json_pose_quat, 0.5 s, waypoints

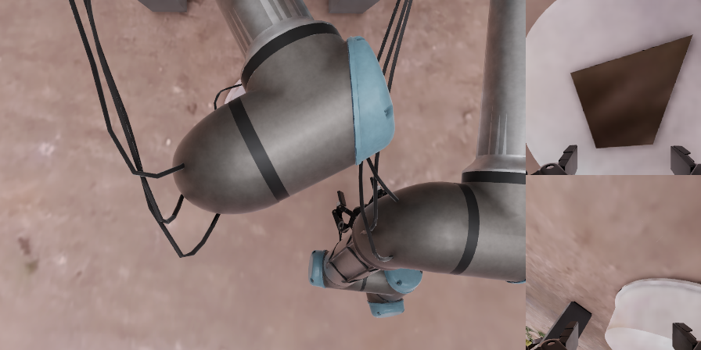R -480 -251 142, 78 13 -62, -47 78 -42, 88. L -369 -109 146, 0 0 -100, 92 -39 0, 88. Camera -247 -4 1282, -18 -1 -98, 1 -100 1
{"right": {"position": [-0.480, -0.251, 0.142], "rotation": [0.430, -0.320, 0.840, -0.085], "gripper": 0.088}, "left": {"position": [-0.369, -0.109, 0.146], "rotation": [0.001, -0.834, -0.552, 0.000], "gripper": 0.088}}

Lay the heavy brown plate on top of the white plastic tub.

{"right": {"rotation": [0.429, -0.321, 0.840, -0.084]}, "left": {"position": [-0.369, -0.111, 0.236], "rotation": [0.001, -0.834, -0.552, 0.001]}}
